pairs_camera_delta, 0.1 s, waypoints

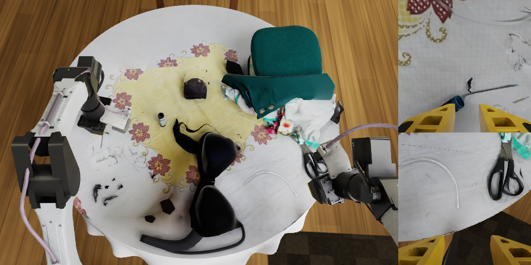R 302 121 781, -17 8 98, 92 -35 18, 38. L -290 -20 967, -1 44 90, -22 88 -43, 19. Camera 904, 1 -45 -90

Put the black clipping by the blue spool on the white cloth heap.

R: position x=+0 y=+0 z=+0 rotation rx=-0.2 ry=-0.2 rz=+0.0 grip=+1 | L: position x=+0 y=+18 z=+17 rotation rx=-0.8 ry=+0.0 rz=+0.0 grip=+1
